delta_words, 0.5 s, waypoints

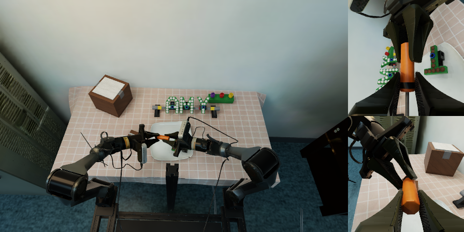R -21 828 408, -92 25 31, 29 -11 95, 20. L -66 827 413, 87 33 37, -2 77 -64, 19. Camera 1019, 2 84 54, 100 -2 0

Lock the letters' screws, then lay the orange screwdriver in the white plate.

R left 2 up 2 near 1 tipaway 0 close 20 L up 1 away 1 tipaway 0 open 15
